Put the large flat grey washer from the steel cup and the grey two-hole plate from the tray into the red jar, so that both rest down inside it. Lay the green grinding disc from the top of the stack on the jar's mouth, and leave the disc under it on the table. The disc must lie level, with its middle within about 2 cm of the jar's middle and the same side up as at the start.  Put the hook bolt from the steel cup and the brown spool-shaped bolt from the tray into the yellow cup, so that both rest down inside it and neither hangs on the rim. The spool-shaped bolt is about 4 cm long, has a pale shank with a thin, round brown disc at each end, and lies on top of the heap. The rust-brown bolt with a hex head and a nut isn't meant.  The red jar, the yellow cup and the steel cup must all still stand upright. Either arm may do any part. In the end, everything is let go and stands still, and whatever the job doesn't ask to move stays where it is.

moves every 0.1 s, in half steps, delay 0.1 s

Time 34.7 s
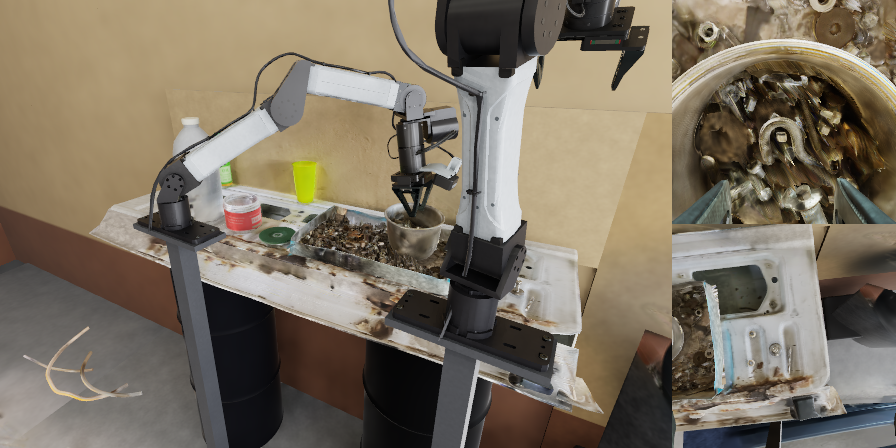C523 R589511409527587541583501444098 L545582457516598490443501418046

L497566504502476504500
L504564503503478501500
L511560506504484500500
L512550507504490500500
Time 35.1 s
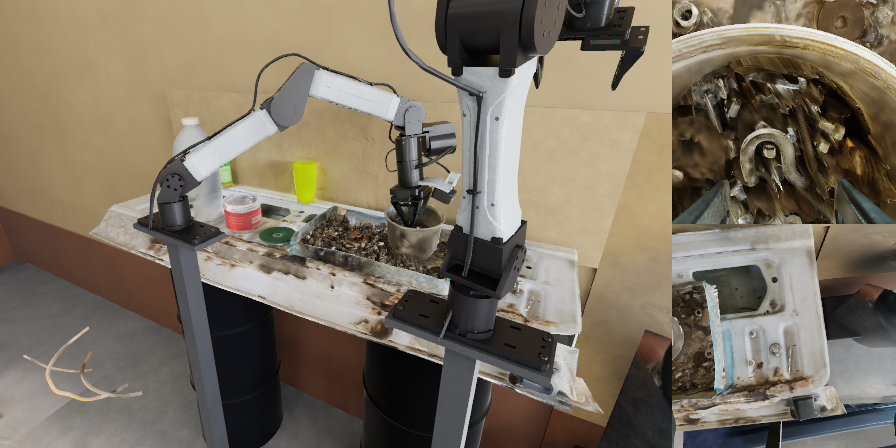C523 R589511409527587541583501444098 L544591456514599490449498414046

L509542509504492500500
L507524510506494499500
L510510511507494497500
L507506510505496497500
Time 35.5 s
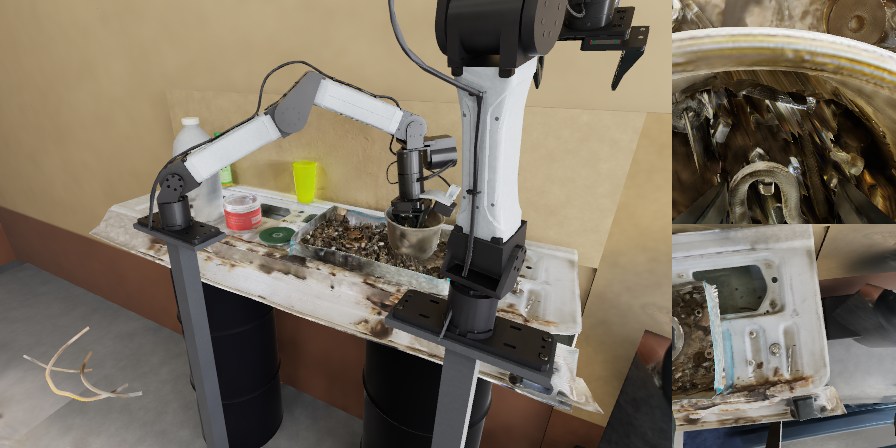C523 R589511409527587541583501444098 L544597456512599490450497413046

L505506511505496497500
L503506512505496497493
L505506511505496497493
L503506512506496499500
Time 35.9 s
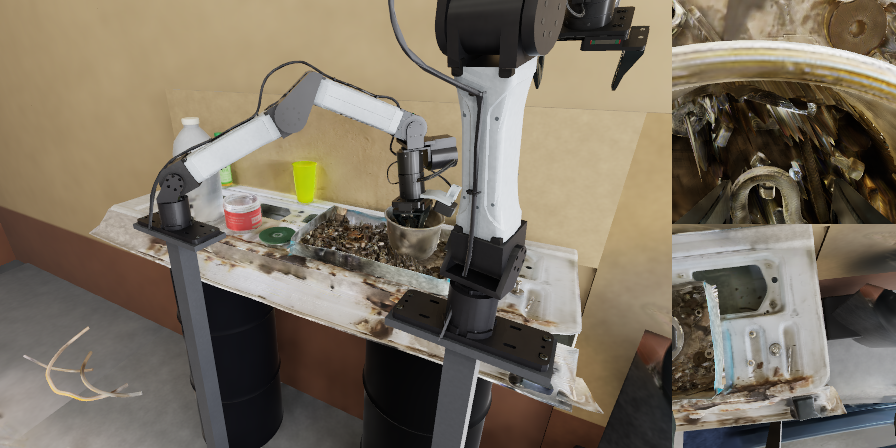C523 R589511409527587541583501444098 L544597456513599490450498413044

L503506512506496499500
L503506512506496499500
L502506510
L502506510504498498493
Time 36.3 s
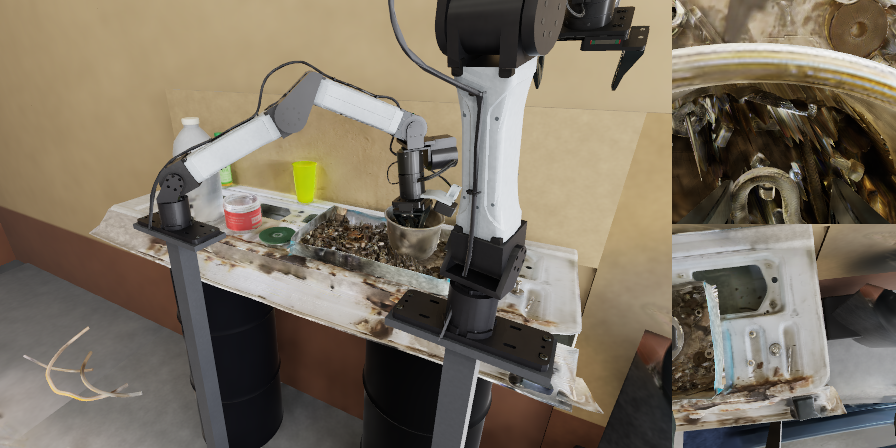C523 R589511409527587541583501444098 L545597456513599490451498413042

L502506510504498498493
L502506508504500498493
L503506505
L503506505
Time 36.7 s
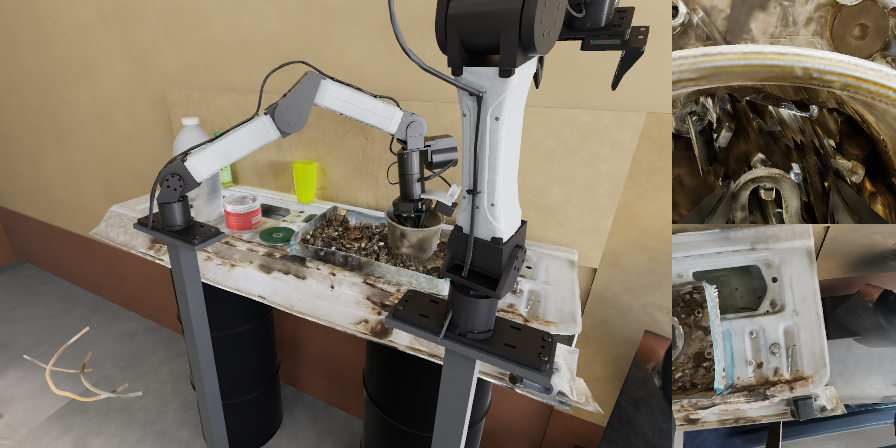C523 R589511409527587541583501444098 L545597456513599491452498412042

L502506508
L502506508
L503506505
L503506505
L503506505
L503506505
L503506505
L503506505
L503506505
L503506505
L503506505
L503506505
L503506505
L503506505
L503506505
L501506506
L501504506
L503506505
L502502504502500499514
L500500500
L501494497
